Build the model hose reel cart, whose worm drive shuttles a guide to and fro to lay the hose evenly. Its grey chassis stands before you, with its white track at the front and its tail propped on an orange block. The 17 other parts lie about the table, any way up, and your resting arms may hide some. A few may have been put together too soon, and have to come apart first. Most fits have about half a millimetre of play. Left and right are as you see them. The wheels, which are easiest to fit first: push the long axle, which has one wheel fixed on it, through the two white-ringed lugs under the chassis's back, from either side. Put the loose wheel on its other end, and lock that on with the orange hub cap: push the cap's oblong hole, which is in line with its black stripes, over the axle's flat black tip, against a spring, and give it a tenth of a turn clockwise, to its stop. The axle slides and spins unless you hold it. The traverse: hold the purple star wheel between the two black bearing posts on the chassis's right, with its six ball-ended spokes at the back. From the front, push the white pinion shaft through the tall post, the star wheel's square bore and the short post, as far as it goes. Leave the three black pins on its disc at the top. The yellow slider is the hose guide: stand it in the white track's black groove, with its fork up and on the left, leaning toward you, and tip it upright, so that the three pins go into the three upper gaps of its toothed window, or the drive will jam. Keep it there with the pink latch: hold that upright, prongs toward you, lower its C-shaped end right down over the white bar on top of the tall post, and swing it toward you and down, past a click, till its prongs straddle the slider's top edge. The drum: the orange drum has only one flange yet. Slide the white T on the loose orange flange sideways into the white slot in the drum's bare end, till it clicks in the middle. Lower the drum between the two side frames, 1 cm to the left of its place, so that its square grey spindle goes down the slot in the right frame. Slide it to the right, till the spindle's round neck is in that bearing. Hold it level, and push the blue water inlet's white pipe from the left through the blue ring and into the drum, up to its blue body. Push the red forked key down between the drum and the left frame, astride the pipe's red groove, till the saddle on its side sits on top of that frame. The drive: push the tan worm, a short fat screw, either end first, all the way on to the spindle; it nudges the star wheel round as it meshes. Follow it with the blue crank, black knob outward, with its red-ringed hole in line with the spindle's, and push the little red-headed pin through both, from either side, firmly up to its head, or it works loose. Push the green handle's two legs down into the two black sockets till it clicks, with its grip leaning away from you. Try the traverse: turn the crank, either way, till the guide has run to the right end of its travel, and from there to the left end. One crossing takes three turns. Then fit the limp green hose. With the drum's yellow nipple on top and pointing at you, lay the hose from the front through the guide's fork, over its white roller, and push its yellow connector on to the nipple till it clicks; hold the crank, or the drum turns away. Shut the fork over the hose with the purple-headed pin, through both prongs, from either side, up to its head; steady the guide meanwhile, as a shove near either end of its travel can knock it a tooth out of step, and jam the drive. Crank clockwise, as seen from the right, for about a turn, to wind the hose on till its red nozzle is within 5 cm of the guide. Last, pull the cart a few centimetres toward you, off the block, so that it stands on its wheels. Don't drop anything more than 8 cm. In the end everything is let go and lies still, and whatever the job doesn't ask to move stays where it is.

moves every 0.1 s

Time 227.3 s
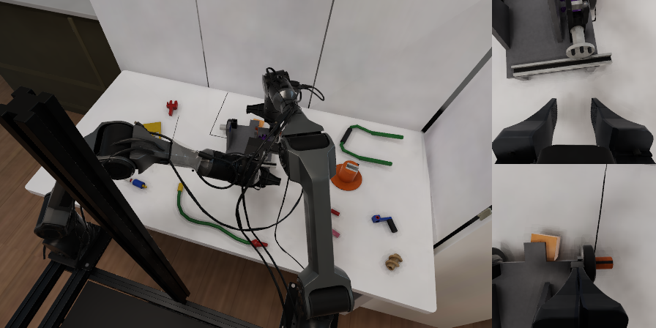C555 R522676417504596527598500482000 L505680367513587547595502470042

R499505498 L494515474477511498500
R499505498 L496511474477511495500
R499505498 L499505475478510492500
R499505498 L502501477479510489500
